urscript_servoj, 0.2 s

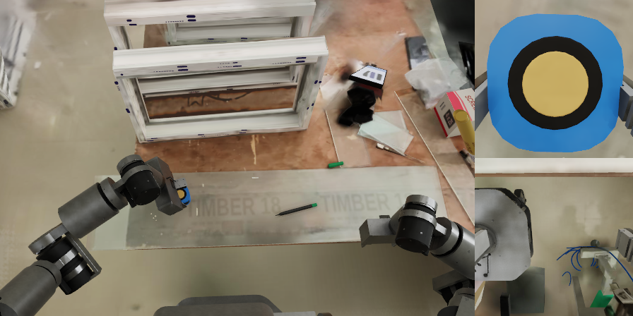R joints 144 -53 40 116 70 -115 -115, 296 -434 110, -1 0 -100, -1 -100 0, 78. L joints -133 -99 148 -71 -36 84 12, 473 116 62, 10 -30 -95, -95 -31 0, 56. Camera -1 -23 1249, 45 -3 -89, -4 -100 1
servoj([2.5098, -0.9190, 0.6895, 2.0286, 1.2237, -2.0069, -2.0065]) # right
rq_move(1) # right
servoj([-2.3267, -1.7300, 2.5826, -1.2387, -0.6271, 1.4623, 0.2127]) # left
rq_move(72) # left

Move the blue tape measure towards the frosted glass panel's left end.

servoj([-2.3264, -1.7206, 2.5811, -1.2543, -0.6295, 1.4703, 0.2065]) # left
rq_move(204) # left
